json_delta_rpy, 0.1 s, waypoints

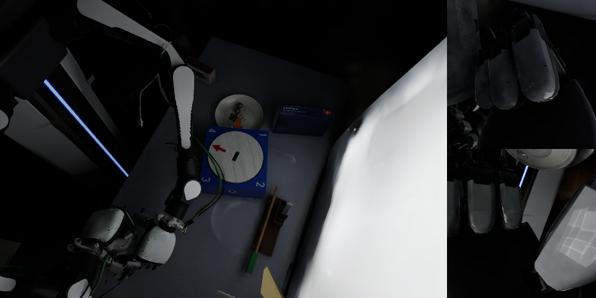R 258 -249 120, -32 -13 -94, 37 -93 0, 89, tips 39 129 73, 44 12 81, 26 77 10, 41 75 -2, 54 74 -18. L 266 -248 68, -93 -36 -8, 37 -93 0, 82, tips 34 -123 78, 36 -15 82, 23 -72 14, 36 -75 1, 53 -72 -12. Camera 560 -223 948, -18 37 -91, 90 44 0

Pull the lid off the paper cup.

{"right": {"position": {"x": 4.0, "y": 0.5, "z": -5.8}, "rotation": {"roll": -0.2, "pitch": -0.2, "yaw": -0.3}, "grip": 1.00, "thumb": {"thumb_x": 0.1, "thumb_y": -0.4, "thumb_z": 0.0}, "index": {"index_x": 0.3, "index_y": 1.0, "index_z": 0.0}}, "left": {"position": {"x": -0.1, "y": 0.0, "z": -0.5}, "rotation": {"roll": 0.0, "pitch": 0.0, "yaw": -0.2}, "grip": 0.74, "thumb": {"thumb_x": 0.8, "thumb_y": 3.0, "thumb_z": 0.0}, "index": {"index_x": 0.8, "index_y": -3.3, "index_z": -0.1}}}
